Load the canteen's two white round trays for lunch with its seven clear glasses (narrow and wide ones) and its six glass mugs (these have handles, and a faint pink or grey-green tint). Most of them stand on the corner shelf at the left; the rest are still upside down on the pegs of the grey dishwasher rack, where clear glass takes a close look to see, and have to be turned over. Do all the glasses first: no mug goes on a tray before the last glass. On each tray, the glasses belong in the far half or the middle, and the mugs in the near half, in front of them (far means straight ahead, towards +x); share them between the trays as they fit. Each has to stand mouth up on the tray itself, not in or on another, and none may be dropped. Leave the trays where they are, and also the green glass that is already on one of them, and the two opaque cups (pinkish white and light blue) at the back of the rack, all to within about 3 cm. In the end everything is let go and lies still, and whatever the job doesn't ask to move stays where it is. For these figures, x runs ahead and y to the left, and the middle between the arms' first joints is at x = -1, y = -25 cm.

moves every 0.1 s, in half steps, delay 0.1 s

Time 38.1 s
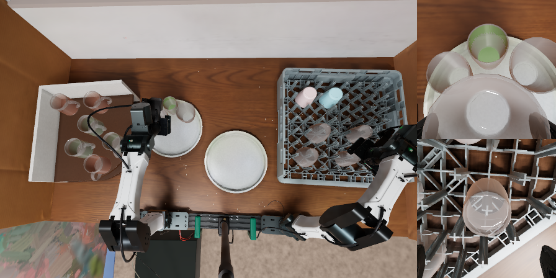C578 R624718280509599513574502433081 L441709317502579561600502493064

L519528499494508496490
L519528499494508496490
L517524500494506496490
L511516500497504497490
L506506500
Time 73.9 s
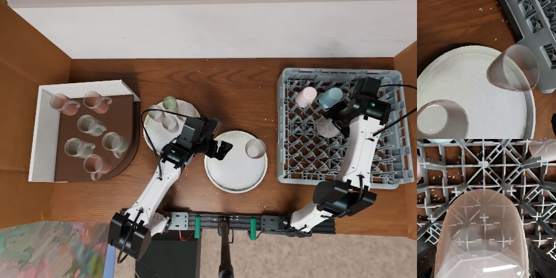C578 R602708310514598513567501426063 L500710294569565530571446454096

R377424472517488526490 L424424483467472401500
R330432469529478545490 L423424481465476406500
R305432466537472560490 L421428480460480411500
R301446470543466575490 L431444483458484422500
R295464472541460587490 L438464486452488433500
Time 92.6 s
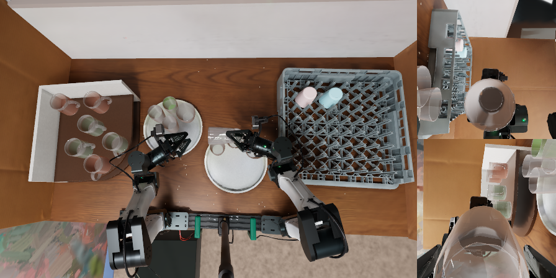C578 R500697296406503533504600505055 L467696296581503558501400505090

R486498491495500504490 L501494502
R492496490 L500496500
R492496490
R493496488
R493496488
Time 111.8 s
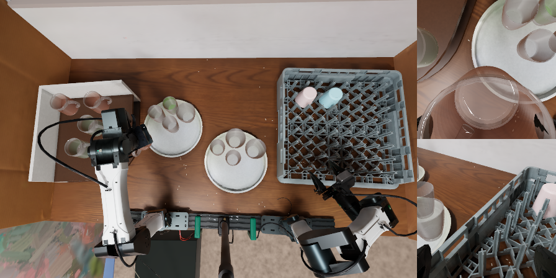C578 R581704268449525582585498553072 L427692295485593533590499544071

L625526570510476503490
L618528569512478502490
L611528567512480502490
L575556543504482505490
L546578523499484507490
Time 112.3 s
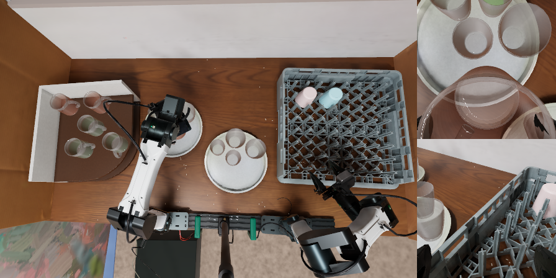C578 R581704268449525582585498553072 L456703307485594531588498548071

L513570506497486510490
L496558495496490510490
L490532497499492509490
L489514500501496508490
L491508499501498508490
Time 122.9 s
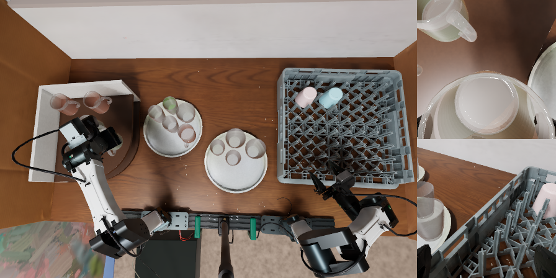C578 R581704268449525582585498553072 L392701295477589540586500550071

L640478452505518502490
L655498446503528501490
L655510446500534500490
L653514445498540501490
L651516446498546501490
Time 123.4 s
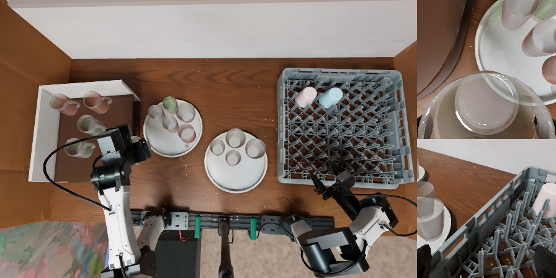C578 R581704268449525582585498553072 L426697286488588547596498528071

L649516447499552503490
L647516447499554503490
L648528449493558505490
L649540453490558508490
L654522460496558506490
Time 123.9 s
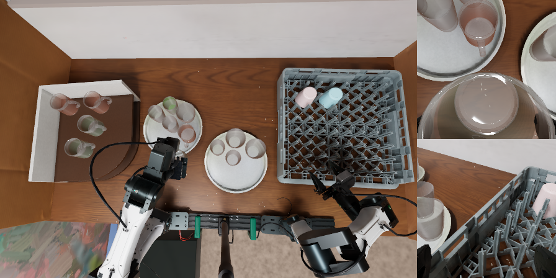C578 R581704268449525582585498553072 L463699275511588546598497481071

L660500468503558501490
L662492467508556499490
L665486466509556496490
L654496464507550497490
L642506467506544500490
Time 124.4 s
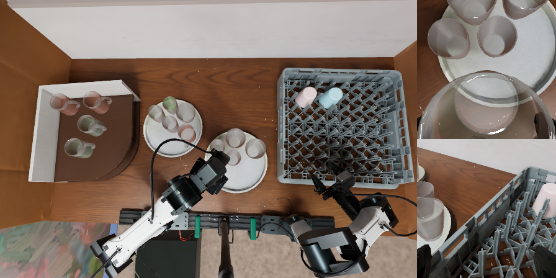C578 R581704268449525582585498553072 L499703264530589535579498439071

L608526469503534503490
L581542472501526504490
L541548484502518506490
L515548490500512504490
L496540491499508507490
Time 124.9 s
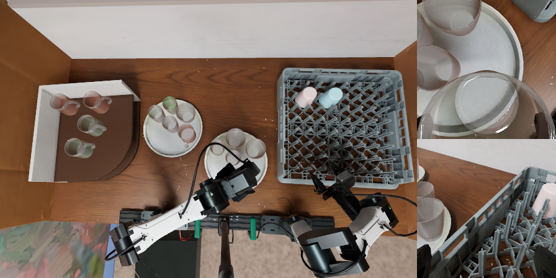C578 R581704268449525582585498553072 L518709258536589529565499424071

L495528493499506507490
L499516496
L499514496
L499512496
L499512496
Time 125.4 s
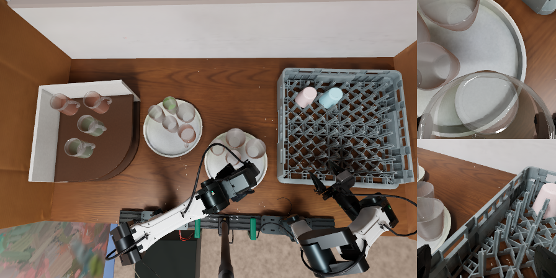C578 R581704268449525582585498553072 L518712257534590528564500423071

L499512496
L499508496
L499504498
hold
hold
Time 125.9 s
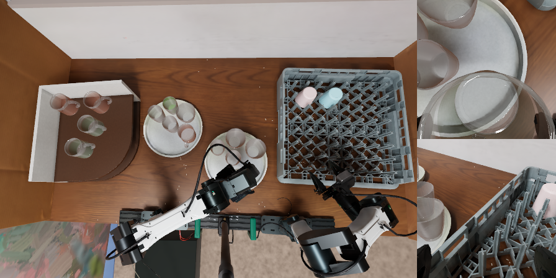C578 R581704268449525582585498553072 L517713257534590528563501422071

L500518500
L500534500498500501490
L497568499
L497590499
L494600496
L490596496498500505490
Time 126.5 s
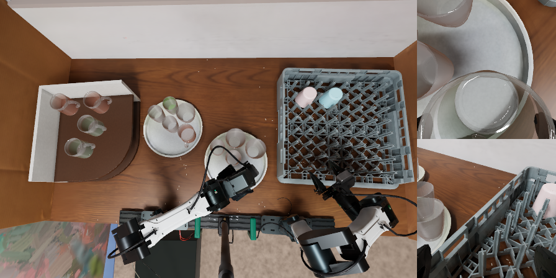C578 R581704268449525582585498553072 L518725257535589528563500422071

L492572497
L495554498
L497534499
L497526499
L497514499
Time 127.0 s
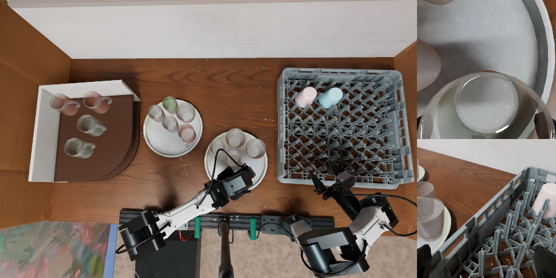C578 R581704268449525582585498553072 L518739257534590527562501422071

L497506499
hold
hold
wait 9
L500502500498498501514
L500502500498498501513
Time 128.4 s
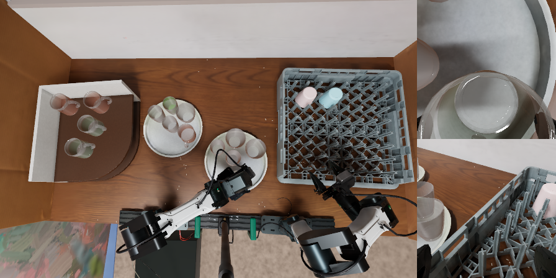C578 R581704268449525582585498553072 L517740257534590527562501422073

L514452507503498492509
L528400515510500481500
L526362516511500480500
L524336516511498478500
L479350517509494484500
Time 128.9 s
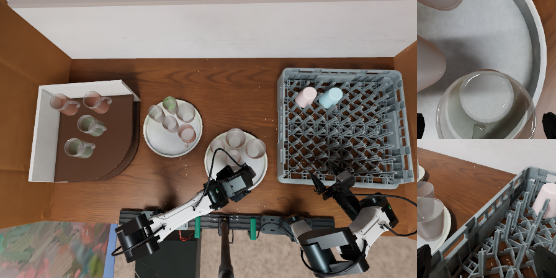C578 R581704268449525582585498553072 L517730257534590528562500422083

L439368520507490486500
L384406523503482492508
L354434524503474497508
L341450523501466497500
L337464518499462498500
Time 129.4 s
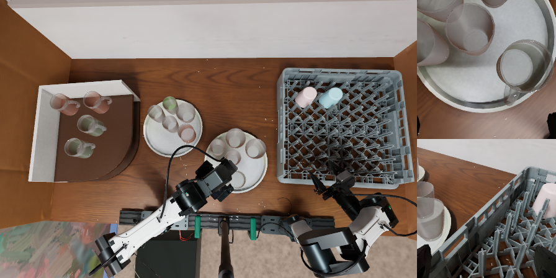C578 R581704268449525582585498553072 L497712260531589533572500431090

L343446528506454493500
L349428531510450492500
L346434530509444494500
L346436530509442496500
L344450530504438499500
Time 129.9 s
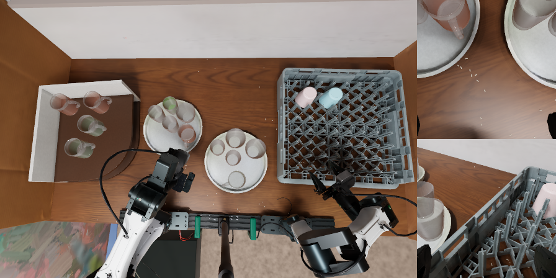C578 R581704268449525582585498553072 L460704267514589542595500467090

L342462531497438499500
L340460532497436499500
L339458528499434498500
L337452524504432499500
L337446522506430500500
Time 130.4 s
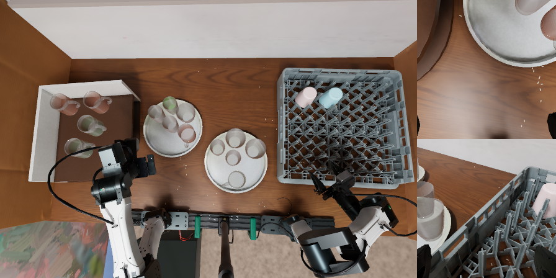C578 R581704268449525582585498553072 L423700275492592539598500520090

L337448522504430500500
L332450522503428501500
L329450519503428501500
L325452514503426503500
L334458511501434504500
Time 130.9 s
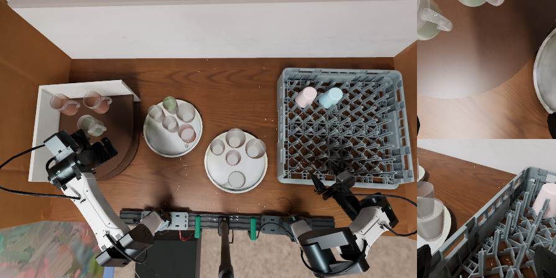C578 R581704268449525582585498553072 L387694281477592531578498562090

L344462509501440504500
L372482504500452504500
L395502501499460503500
L437520493496470500500
L462528492496478500500
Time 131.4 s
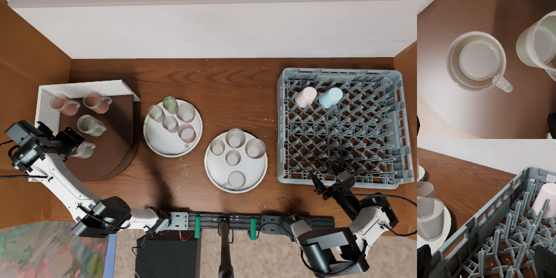C578 R581704268449525582585498553072 L359694285470593521556499583090

L477512490499484503500
L482504488499488503500
L486500486499490503500
L487498488499492503500
L487498488499492503500
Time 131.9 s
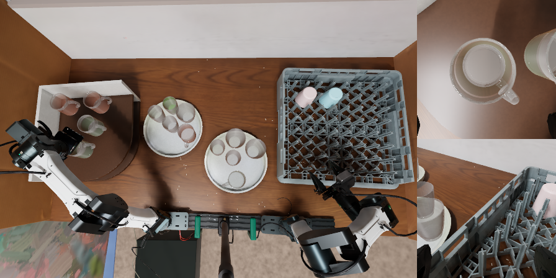C578 R581704268449525582585498553072 L357697285470594519551499586090

L487496488499494503500
L489496489499494503500
L493496492
L495496498
hold
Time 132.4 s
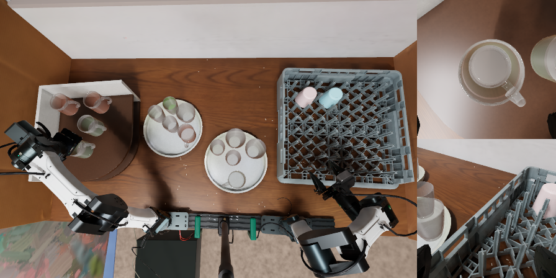C578 R581704268449525582585498553072 L356697284469593517548501587090

hold
hold
hold
hold
hold
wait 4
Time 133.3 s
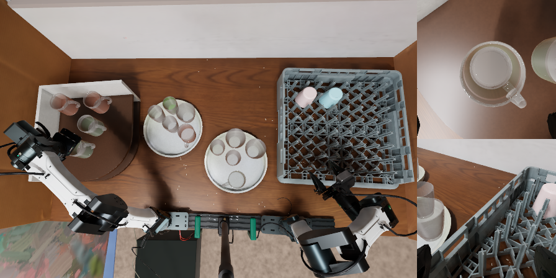C578 R581704268449525582585498553072 L355697284468593517548501588090

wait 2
L495516504
L491532510
L484564515
L486598514495502493500
L491604510492502490500
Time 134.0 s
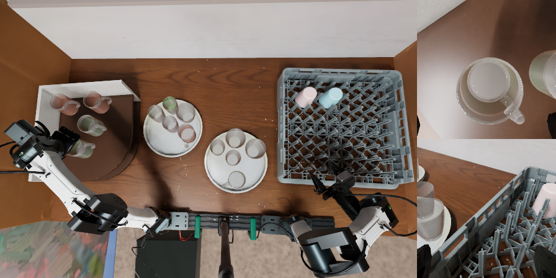C578 R581704268449525582585498553072 L352700287465591520548500588090

L498596505494502491500
L503570501495500493500
L506554498496500495500
L507538497
L509528494496502495500
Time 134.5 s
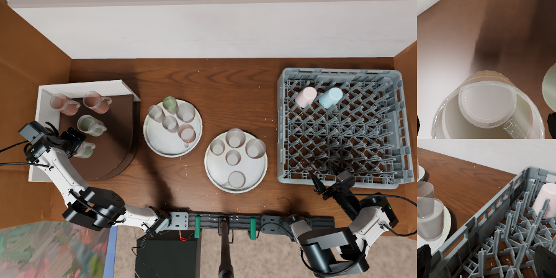C578 R581704268449525582585498553072 L349713289466592518548500588090

L510522494496502495500
L509522494
L509522494
L509522494
L509516494
L506510498
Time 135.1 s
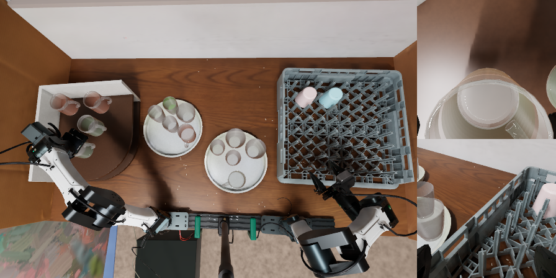C578 R581704268449525582585498553072 L350716288468593517548500588090

L502504499
hold
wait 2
L499490503503500501493
L498480505506500504493
L498480505506500504486
